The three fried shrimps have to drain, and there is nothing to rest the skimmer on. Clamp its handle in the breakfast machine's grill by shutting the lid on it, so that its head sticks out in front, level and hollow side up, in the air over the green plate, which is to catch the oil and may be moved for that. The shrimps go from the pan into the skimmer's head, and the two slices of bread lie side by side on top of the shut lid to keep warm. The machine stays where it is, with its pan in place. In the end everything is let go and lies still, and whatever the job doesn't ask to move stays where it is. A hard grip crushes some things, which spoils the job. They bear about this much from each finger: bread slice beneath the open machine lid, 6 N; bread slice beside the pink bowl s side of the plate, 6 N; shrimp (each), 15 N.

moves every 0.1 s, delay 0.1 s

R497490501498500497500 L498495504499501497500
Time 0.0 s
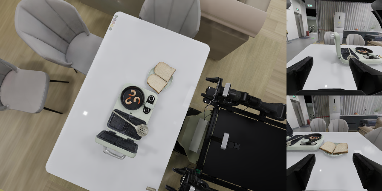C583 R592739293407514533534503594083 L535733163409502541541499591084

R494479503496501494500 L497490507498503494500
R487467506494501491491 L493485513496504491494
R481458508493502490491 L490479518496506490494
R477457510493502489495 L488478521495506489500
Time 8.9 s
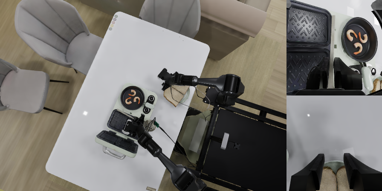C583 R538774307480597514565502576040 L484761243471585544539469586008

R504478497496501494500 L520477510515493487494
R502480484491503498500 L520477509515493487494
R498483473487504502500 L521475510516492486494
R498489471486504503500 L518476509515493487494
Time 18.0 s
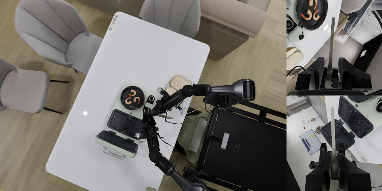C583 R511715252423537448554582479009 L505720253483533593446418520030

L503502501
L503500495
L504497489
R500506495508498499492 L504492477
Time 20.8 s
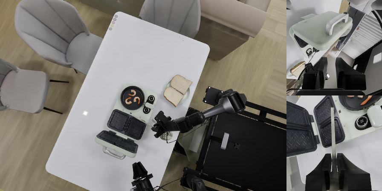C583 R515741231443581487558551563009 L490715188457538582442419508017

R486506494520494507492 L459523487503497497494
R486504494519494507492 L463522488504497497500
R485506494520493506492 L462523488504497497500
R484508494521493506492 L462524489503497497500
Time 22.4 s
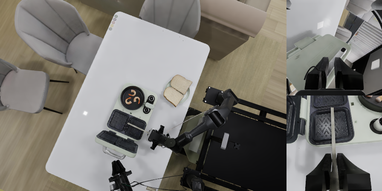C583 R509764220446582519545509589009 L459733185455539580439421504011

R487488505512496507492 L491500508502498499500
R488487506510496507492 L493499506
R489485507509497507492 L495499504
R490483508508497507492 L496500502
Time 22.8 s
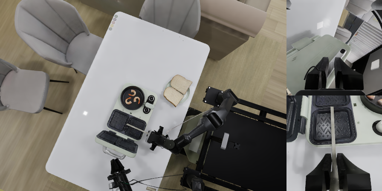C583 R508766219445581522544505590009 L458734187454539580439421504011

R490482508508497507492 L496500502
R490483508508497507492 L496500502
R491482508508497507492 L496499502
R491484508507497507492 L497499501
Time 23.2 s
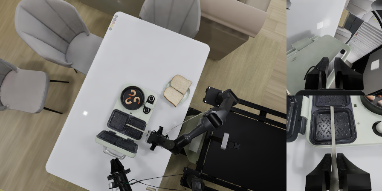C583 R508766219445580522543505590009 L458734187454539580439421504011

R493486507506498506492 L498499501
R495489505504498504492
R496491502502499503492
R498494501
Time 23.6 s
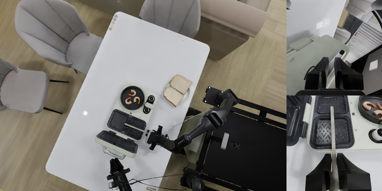C583 R506763221441576526541501591009 L457734188454538580439421502011

R499498500
hold
hold
hold
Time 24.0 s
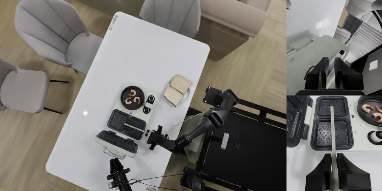C583 R505762221440576526541501591009 L457734188454538580439421502011

hold
R500505499 L504496508498501502500
R499510499499501499492 L507493517495501505500
R499513499 L511488525490501509500
R498515498499502499492 L514483529485501513500
R498515499 L518481534482504515500
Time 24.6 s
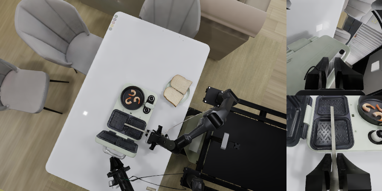C583 R506763221440576526541501591009 L457733190451540578440420503011

R499514499 L523480540480507516500
R499509499 L526482544480509517500
R498506499 L526485544480509517500
R499506500 L524490543480511517500
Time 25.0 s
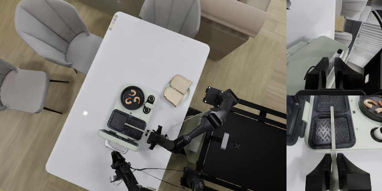C583 R506766221441576526542501591009 L460728200444547569456413523011

R499506500 L523494541480512517500
R499505500 L521498539480512517500
R499506500 L519500537479512518500
R499505500 L516502535479513518500
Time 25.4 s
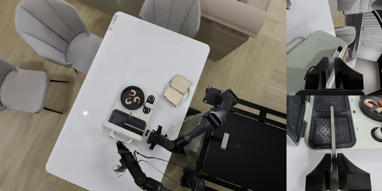C583 R505766221441576526542501591009 L466726213445550567473414543011

R499503500 L514504533479513519500
L511506531480514519500
L508508530481515519500
L506511529482516519500
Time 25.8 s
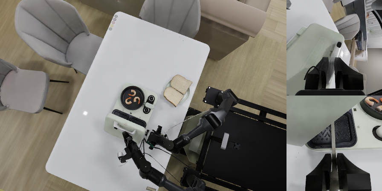C583 R506768221441577526542501591009 L473729225450555566493421561011

R499498500 L504513528482516519500
L503515527482516518500
L502516525482517518500
L501518523482517518500
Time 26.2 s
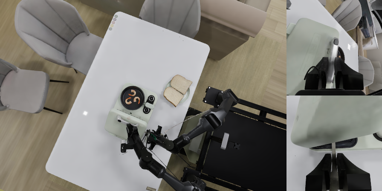C583 R505767220441576526542501591009 L477735235456560567515432571011

L501518521482517518500
L500520519482517517500
L498519517483516517500
L496512510487512514500
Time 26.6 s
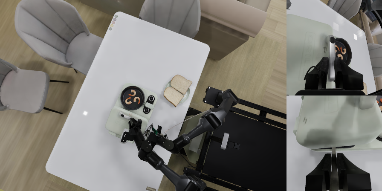C583 R505767220441576526542501591009 L480743242464567565537446576011

L494509507488509514500
L492507505489507513500
L491505505489506514500
L491501504492504512500
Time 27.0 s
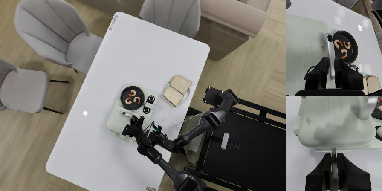C583 R505768220441577526542501591009 L482749245468573561549458576011

R500497501 L490500503494503511500
R500497501 L491501503494503511500
R500497500 L491503504494503511500
R500497500 L492505505493503511500
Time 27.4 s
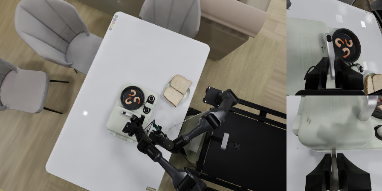C583 R505768220441577526542501591009 L482750246468575558553464577011

R500497500 L492508506493503510500
R500497500 L493509506494503510500
R500497500 L493509506495503509500
R500498500 L493509505496502508500
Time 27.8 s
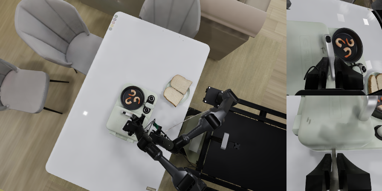C583 R505768220441577527542501591009 L481750246467577555556469577011

R500498501 L493509505497502507500
R500498500 L493509505498502507500
R500498500 L494509505498502507500
L493509505498501507500
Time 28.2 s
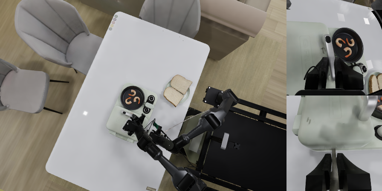C583 R505768221442577527542501591009 L481750246467577554556470577011

L493509505498501507500
L493509505498501507500
R500499500500500500524 L493509505498502507500
R500499500500500500524 L494509505498502507500
R500500500500500500518 L494509505498501507500
R501508501 L493509505498501507500
R502512501 L493508505498501507500
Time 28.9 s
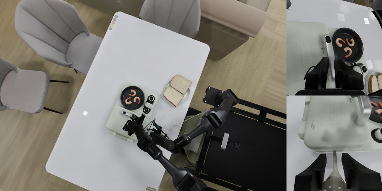C583 R505764220440576525542503591032 L481750246467577554556470577011

R502511501 L493509505498501507500
R502510501 L494509505498502507500
R501509501 L494509505498502507500
R501506501 L493509504498501507500
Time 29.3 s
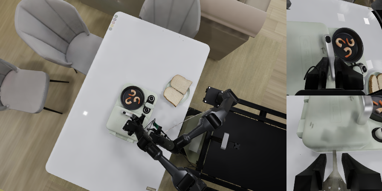C583 R505766220440576526542502591032 L481750246467577554556470577011

R506497498 L493509505498501507500
R511488495 L493509505498501507500
R519478502499499498500 L493508505498502507500
R525467508497499496500 L494508505498502507500
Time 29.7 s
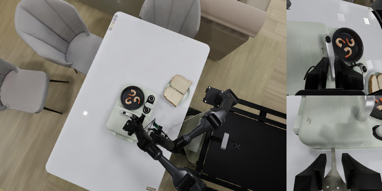C583 R507767220442577526542500591032 L481750246467577554556470577011

R523469510496499496500 L493509504498501507500
R521475519494498494500 L493509505498501507500
R520483527493498492500 L494509505498501507500
R520486535492498491500 L493508505498502507500
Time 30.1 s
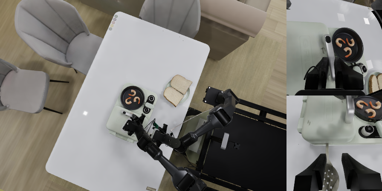C583 R513758223444579524540501592032 L481750246467577554556470577011

R513489524493498494500 L493508505498501507500
R515490521492497496500 L494505504498501507500
R519491521490496496500 L495501504498501506500
R523491523488496496500 L495498503498501505500
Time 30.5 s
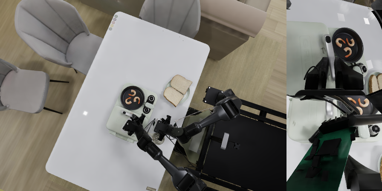C583 R521752236452586518540503592032 L481750247467577554556470577011

R515492517490497497500 L496498503498501505500
R517493515490498498500 L499490503500501504500
R521494515489497499500 L502482503501501503500
R526494518487497499500 L505475503501500502500
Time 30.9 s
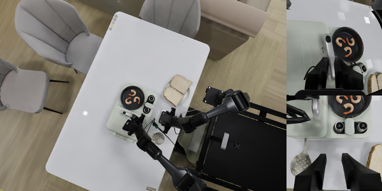C583 R528748245455589511538508592032 L482750246469579553556470577011

R518496512489498500500 L503474503502500503500
R518497510489499501500 L512475509505500504500
R522499511488500502500 L519477513508500505500
R526499515487500503500 L524478514509500505500
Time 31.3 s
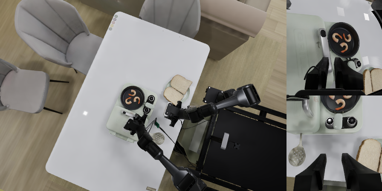C583 R536745252456590504537514592032 L486748247474581553554467577011

R517500508489500503500 L514479512508499506500
R516502508489501503500 L513481510509498506500
R519505510489502503500 L516482509510497506500
R524507515488502503500 L522484510511496506500
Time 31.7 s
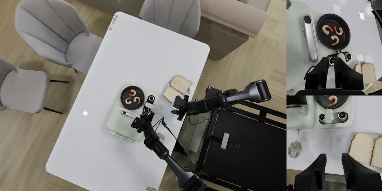C583 R547744261454589497537523590032 L499747251480579558553459574011

R515506509490502503500 L513484509509497507500
R513508509490503503500 L513487507509495506500
R514511512491504503500 L515490505509494506500
R519514517490505503500 L521493505509493505500
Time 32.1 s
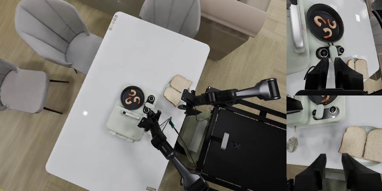C583 R557744267452588492538529588032 L509748253482576562549452573011

R511512511491504503500 L513491505508495506500
R510514511492505502500 L512494505508494507507
R511518513492506502500 L513498505508493507507
R515522519493508501500 L518502505508491507500
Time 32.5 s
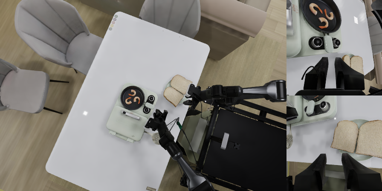C583 R565747273451587490539532586032 L518750254482575564544448573013

R508518513493507501500 L510498505507493507500
R508518513492507500508 L510497506508495508515
R510521516492507499508 L513498508509496509515
R515525520491508497500 L519501509510496509508
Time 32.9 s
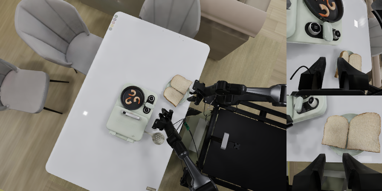C583 R573752279451586491543534584035 L528755255480574565536444575024

R509521513491507497500 L512497509510496508500
R509521514487505497508 L514494510511499509515
R511523518484505497508 L518492512512501508515
R514526522481504497505 L525494514514502507507
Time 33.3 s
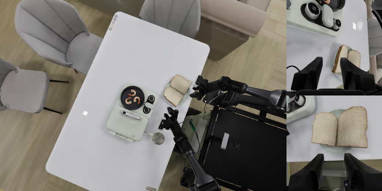C583 R579756286452587491547534581043 L537760256479571567530440574038

R509520522479503503507 L529494514515504505512
R503512521478503509507 L533493515516506504512
R497505518479503512500 L534492516516508503506
R493500517481504516505 L525499518515508504500
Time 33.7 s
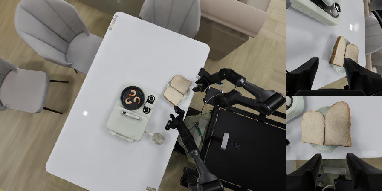C583 R586762298451585482548544576053 L550763257480567572526433570057

R490496517483505518500 L515505519513507505500
R488493516485506519500 L510509519511507506500
R487492511487506517500 L507505517510507507500
R484497506488506515500 L505496515510507507500
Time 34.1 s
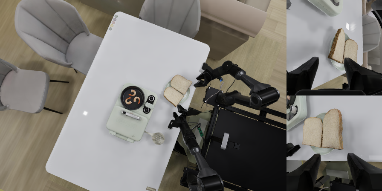C583 R588763305442578478543553573058 L554769259483564575524429566057

R483502503488505513500 L504489513509507508500
R482505500487505512500 L503486511509507507500
R484506499487506511500 L503486511509507507500
R484506500488507510500 L503486511509506507500
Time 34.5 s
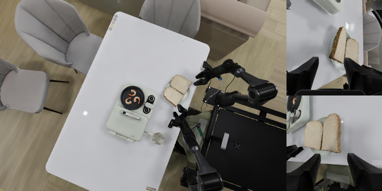C583 R587764307437574477539556573058 L555771260483563576525429565057

R485506501489507510500 L502486511508506508500
R485506501489507510500 L502487510507506507500
R486504500488506509500 L502489508506505506500
R486501498488506508500 L501491506505503504500
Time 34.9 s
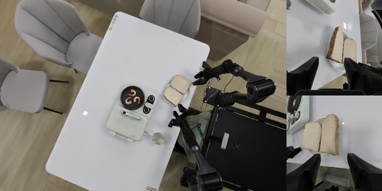C583 R587766308434572477538557572058 L555769261483561578529428563057

R487499497488506507500 L500494504504501502500
R487497497489506507500 L500497502
R487497497488506507500
R487497496488506507500
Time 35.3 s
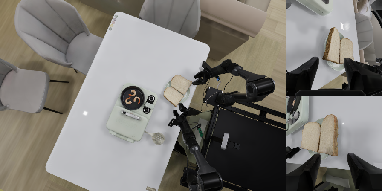C583 R586768308434572477538558572058 L555768263484556581533426558057

R488496496490505507500
R490495497493504506500
R493495499495503505500
R496497500497502503500
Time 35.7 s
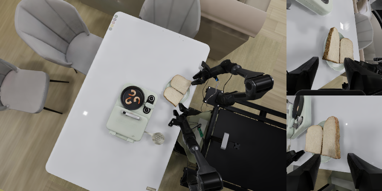C583 R584768308430567475538565566058 L556767263484556581533426558057

R498498500
hold
hold
hold
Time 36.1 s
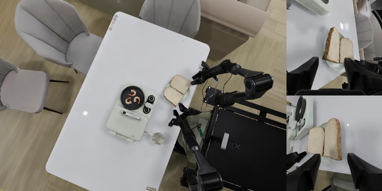C583 R583767308428565474538567564058 L556767263484556581533426558057

R496504498 L499503506501499502500
R490509496499500499500 L498507512503499504500
R487513495 L497508517504498505500
R485515496 L496506520505497505500
R487514496501500498500 L497503519505497505500
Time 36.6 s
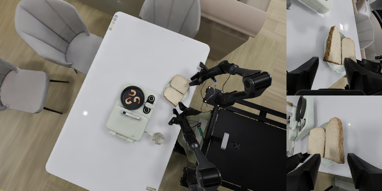C583 R580769306428564473538569562058 L556771265481555582537427557057

R488512495 L498501518505497504500
R491508494 L501497516504498502500
R494505493 L503494514503499501500
R497503495 L502493510
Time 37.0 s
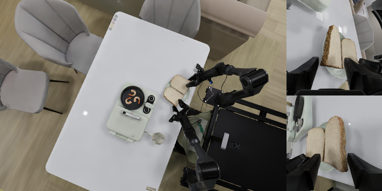C583 R576772304428564473538569561058 L556774270478552583539427556057

R499502498 L500493506
R498498498502499499490 L499489506502499500485
R496494496502499499490 L499484508502499500485
R494491495502499499482 L500481510502499500474
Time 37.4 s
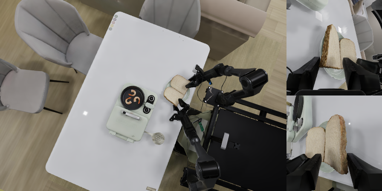C583 R576772303428564473539569561054 L557774271478551583539427556051

R493489494501499499487 L502480510502500499481
R493490496502499499481 L502482508502500499479
R494491497502499499487 L501484505502500499488
R495491499503499499493 L501485504502500500494
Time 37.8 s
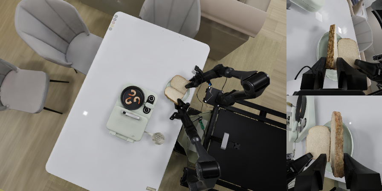C583 R573769300429564472539570560028 L557772274477551583539426556017

R496493501504499499500 L500488502
R498496503504499499485 L500489502
R499498504504499499485 L500489503
R499498504504499500493 L500490503
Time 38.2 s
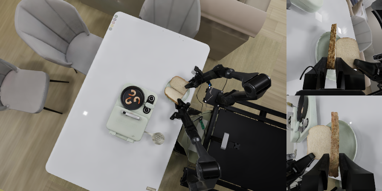C583 R573768299429564471539570559015 L557771274477551583539427556015

R499498504504499500500 L500492502
R499498504504499500500 L500495501
R499499504503499500500 L500497501
R499499503
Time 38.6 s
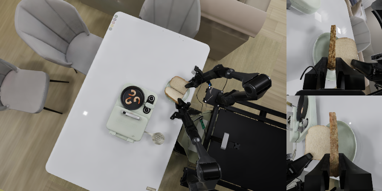C583 R573768300429565472539569561012 L557769274477550584539426555014

hold
hold
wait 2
L499486500
L499472499
